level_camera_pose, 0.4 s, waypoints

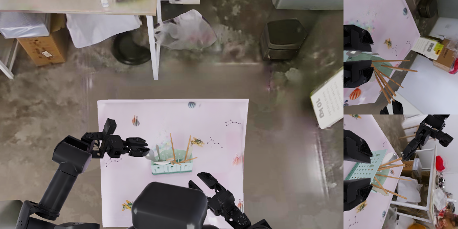R 82 1142 277, -60 34 72, 77 0 64, 32. L -125 1153 418, 86 49 15, 37 -36 -86, 18. Camera 1359, -1 90 44, 100 1 0
R520785319440534572577500564032 L469788354586549515537464414018

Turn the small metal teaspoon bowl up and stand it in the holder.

R520785319440534572577500564031 L469791355586549513535462414017
